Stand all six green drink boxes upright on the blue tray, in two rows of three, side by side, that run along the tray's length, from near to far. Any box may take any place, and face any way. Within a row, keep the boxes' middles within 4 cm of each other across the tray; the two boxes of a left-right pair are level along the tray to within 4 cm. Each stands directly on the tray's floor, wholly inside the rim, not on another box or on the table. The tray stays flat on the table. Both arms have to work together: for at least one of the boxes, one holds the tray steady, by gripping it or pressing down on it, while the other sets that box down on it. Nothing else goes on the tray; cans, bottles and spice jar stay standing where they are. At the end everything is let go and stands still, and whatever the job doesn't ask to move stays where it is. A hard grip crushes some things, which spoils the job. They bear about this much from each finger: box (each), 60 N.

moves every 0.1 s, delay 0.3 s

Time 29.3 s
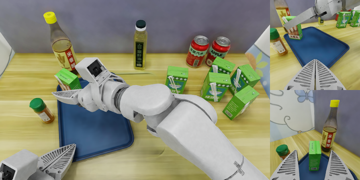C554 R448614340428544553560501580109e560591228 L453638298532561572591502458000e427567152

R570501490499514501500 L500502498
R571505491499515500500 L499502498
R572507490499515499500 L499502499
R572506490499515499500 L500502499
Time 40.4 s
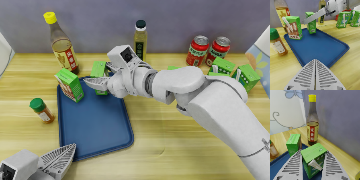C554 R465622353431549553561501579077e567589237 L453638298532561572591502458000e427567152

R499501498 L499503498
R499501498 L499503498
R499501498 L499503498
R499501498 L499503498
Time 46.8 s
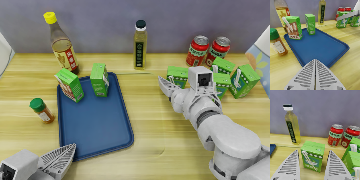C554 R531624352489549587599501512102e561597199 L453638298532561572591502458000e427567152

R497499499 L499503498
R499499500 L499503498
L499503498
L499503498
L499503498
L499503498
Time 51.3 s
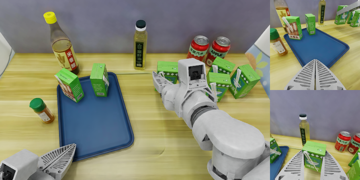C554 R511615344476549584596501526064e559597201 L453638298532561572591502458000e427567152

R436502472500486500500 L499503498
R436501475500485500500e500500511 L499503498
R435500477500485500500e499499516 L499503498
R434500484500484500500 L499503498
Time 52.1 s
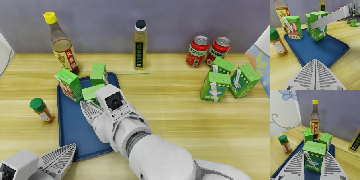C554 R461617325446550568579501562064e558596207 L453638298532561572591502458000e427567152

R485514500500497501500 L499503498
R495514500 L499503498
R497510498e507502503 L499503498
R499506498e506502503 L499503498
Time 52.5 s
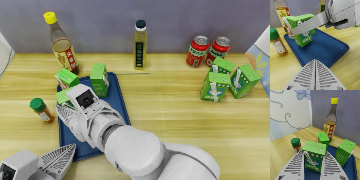C554 R449620325439549562572501569064e556594214 L453638298532561572591502458000e427567152

R501502501 L499503498
L499503498
L499503498
L499503498
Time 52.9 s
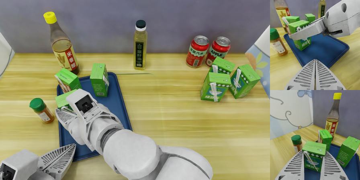C554 R448623324439549562572502570064e557594214 L453638298532561572591502458000e427567152

L499503498
L499503498
L499503498
L499503498
L499503498
L499503498
L499503498
L499503498
R500500500500500500533 L499503498
R500500500500500500533 L499503498
R500501500500500500521 L499503498
L499503498
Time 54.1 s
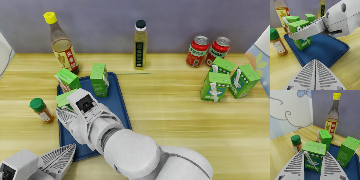C554 R448623325439549562572502569075e557594214 L453638298532561572591502458000e427567152

L499503498
L499503498
L499503498
R505489494502500501500 L499503498
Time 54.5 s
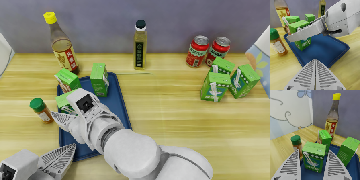C554 R449622325439548562572502569095e559595213 L453638298532561572591502458000e427567152

R510478489503500503500 L499503498
R516471483504500504500 L499503498
R519468481505500504500 L499503498
R538476488504506502500 L499503498
R556487496502511501500 L499503498
R566498502500514500500 L499495498
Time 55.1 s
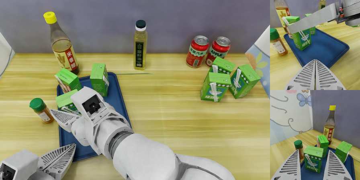C554 R454610320436541565572502570095e563597208 L453638298532561572591502458000e427567152

R567504505499515500500 L499487498
R566506506499515500500 L490473494500499499500
R566505506499515500500 L482463491502499498500
R566504506499515500500 L471470485503498498500
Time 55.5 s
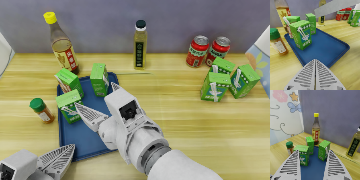C554 R478606322448539576583501556095e570600197 L452636297531562572591503459000e427566151

R566503506500515500500 L464480482503498498500
R566503507500516500500 L460484481504497497500
R566503507499516500500e497495476 L459484482505497497500
R565503507499515500500 L467486486504497498500
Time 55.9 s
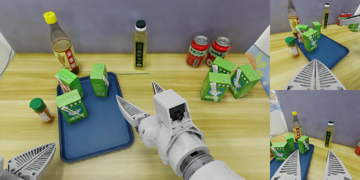C554 R505607326466539585593501537095e573599187 L440624293529559575592503462000e429561145

R564502506499515500500 L476489490503498498500
R565502507500516500500 L489493495
R565501507500516500500 L498496498
R557502506500513500500 L502496500
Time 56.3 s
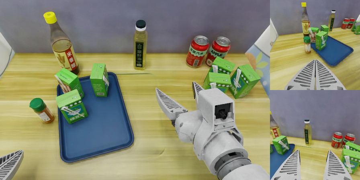C554 R532608329485540591599501516095e573598180 L425620287528555579594502465000e432558140

R549501505500511501500 L502496501
R535500503500509501500e490497497 L502495502
R524500502500506501500 L502495501
R512500501500503500500 L502497501
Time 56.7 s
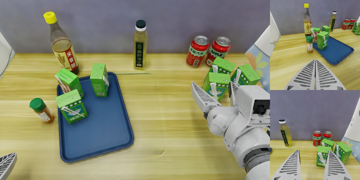C554 R555609332503539592600501497095e571597177 L424620286528555579594502466000e432558140

R503500500 L502498501
hold
hold
hold
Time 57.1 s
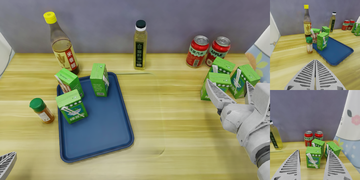C554 R562608333507539592600501491095e570597177 L425619286528554579594502466000e432558140

hold
hold
hold
R500505502499500500500
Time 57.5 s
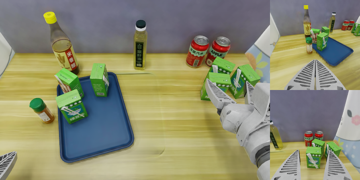C554 R561608333507539592600501491095e569597177 L425619287528554579594502465000e432558140

R500510505498500501500
R501521514496500501500
R500529521494500501500
R499525519495500500500
R499518515496500501500
R500514512497499501500
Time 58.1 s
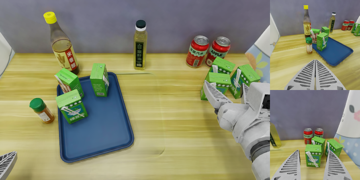C554 R562617337508544589600501491095e568597181 L425619287528554579594502465000e432558140

R500512510
R500508507499500500500
R500504505
R501501503
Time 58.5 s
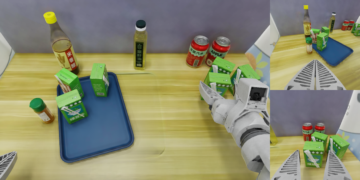C554 R562623342507548587600501491095e566598187 L425619287528554579594502465000e432558140

R502500502
R502499502
R502499501
R502499501
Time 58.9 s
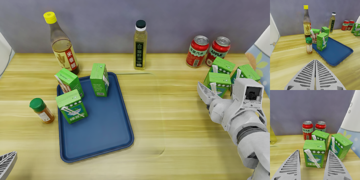C554 R561624343507549587600501491095e566598189 L425619287528554579594502465000e432558140

R502499501
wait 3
R500499501499500500494
R500499500499500500494
R500500500500500500488
R500501499500500500488
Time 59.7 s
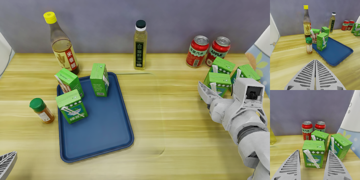C554 R562624343508549587600501491093e566598189 L425619287528554579594502465000e432558140

R500502499499500500488
R499502499499499500488
R500500500500500500488
R500499501500500500488
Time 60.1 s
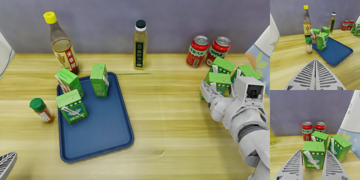C554 R562624343507549587600501491074e566598189 L425619287528554579594502465000e432558140

R500499501500500500488
R500499500500500500488
R500500500500500500494
R500500500500500500494
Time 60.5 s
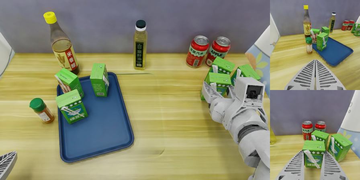C554 R562624343507549587600501491063e566598190 L425619287528554579594502465000e432558140

R500495500500500500494
R500490500500500500504
R500479501
R500472501
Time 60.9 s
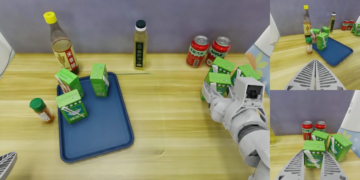C554 R562623343507550587600501491063e565598191 L425619287528554579594502465000e432558140

R499480501
R498492501
R498499500
hold
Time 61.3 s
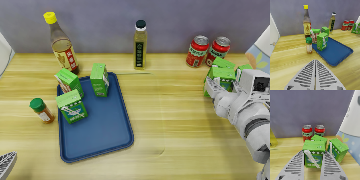C554 R562616343507549587600501491063e564598192 L425619287528554579594502465000e432558140

hold
hold
hold
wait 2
R487500498500497500500
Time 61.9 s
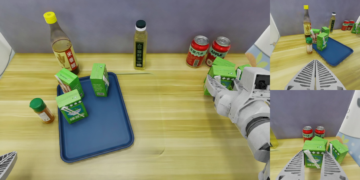C554 R561616343507549587600501492063e564598193 L425619287528554579594502465000e432558140

R474500496500495500500
R452501493500490500500
R437502490500487500500
R431502490500485500500
R431502491500486500500
R430501491500486500500
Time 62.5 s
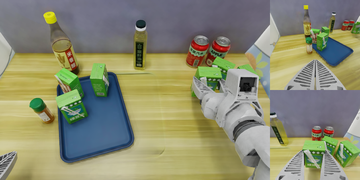C554 R540616340494549587600501506063e564598192 L425619287528554579594502465000e432558140

R430501491500486500500
R430500491501485500500
R429500491501485500500
R430500492500486501500
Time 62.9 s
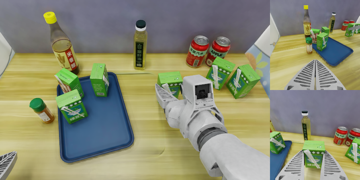C554 R515616336479550584597501524063e563598194 L425619287528554579594502465000e432558140

R429499492500486501500
R440500493500488501500
R452502495500490501500
R472510498501494500500
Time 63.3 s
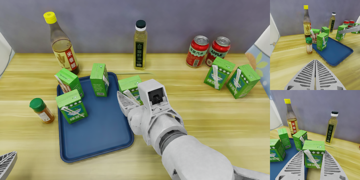C554 R487617332462550578590501543063e561597199 L425619287528554579594502465000e432558140

R485516499
R496515500
R499510500
R499506499
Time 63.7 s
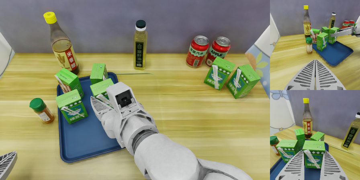C554 R474621331455549575586501551063e560597203 L425619287528554579594502465000e432558140

R499504499
R499502499
R499502499
R499502499
